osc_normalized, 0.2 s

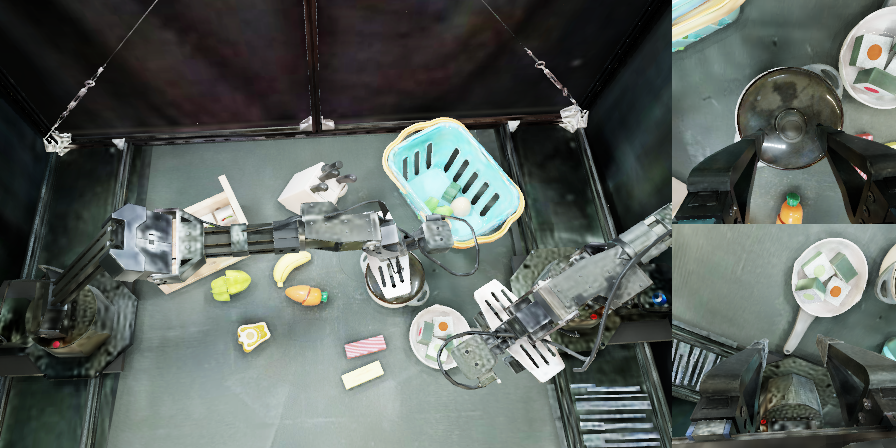R -105 -273 162, -4 6 -100, 88 48 -1, 44. L 52 -131 89, 5 -29 -95, -99 -15 -1, 44. Camera -252 -10 973, 42 -2 -91, -5 -100 0

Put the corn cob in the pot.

[0.000, 0.000, 0.000, 0.000, 0.000, 0.000, -0.48, 0.000, -0.018, 0.193, -0.020, 0.002, 0.001, -0.54]
